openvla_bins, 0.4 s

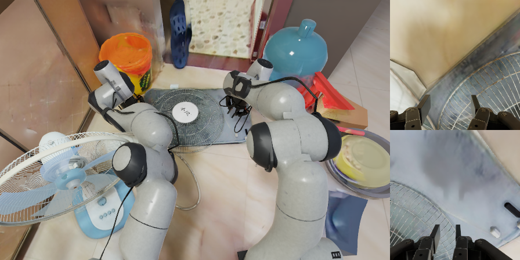R 187 -84 1212, -24 52 82, 71 67 -21, 26. L -287 -70 1210, 23 51 83, 64 -72 27, 61. Camera 1080, 0 -52 -86

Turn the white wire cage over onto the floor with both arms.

128 126 130 129 129 128 76 120 130 131 129 126 131 176
